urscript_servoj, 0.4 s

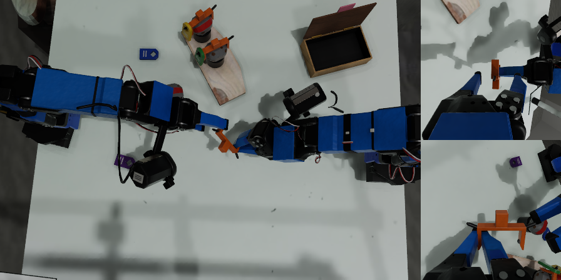R joints 1 5 38 5 -29, -10 -36 88, -4 67 -74, 50 65 57, 4. L joints -8 -3 11 41 2, 5 22 126, 1 -65 -76, 0 -76 65, 47. Camera -118 1 722, 16 2 -99, 12 -99 0
servoj([0.0195, 0.0842, 0.6550, 0.0917, -0.5049]) # right
rq_move(245) # right
servoj([-0.1466, -0.0498, 0.1952, 0.7139, 0.0347]) # left
rq_move(151) # left

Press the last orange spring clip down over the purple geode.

servoj([0.0788, 0.1176, 0.6358, 0.0501, -0.4644]) # right
rq_move(255) # right
servoj([-0.1319, -0.0467, 0.2157, 0.6455, 0.0277]) # left
rq_move(148) # left
